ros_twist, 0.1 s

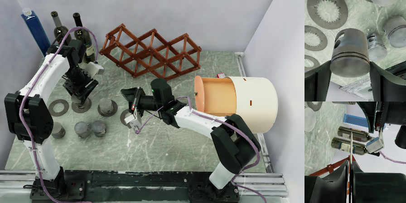R 333 62 206, 21 94 -28, 0 29 96, 2. L 346 256 150, 6 -7 -100, -64 -77 2, 57. Camera -150 -23 944, 52 -3 -85, 0 -100 4

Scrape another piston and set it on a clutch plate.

right_twist: {linear: {x: 0.000, y: 0.000, z: 0.000}, angular: {x: 0.00, y: 0.00, z: 0.00}}
right_gripper: {position: 0.000}
left_twist: {linear: {x: -0.099, y: -0.074, z: 0.004}, angular: {x: -0.18, y: -0.26, z: -1.35}}
left_gripper: {position: 0.016}
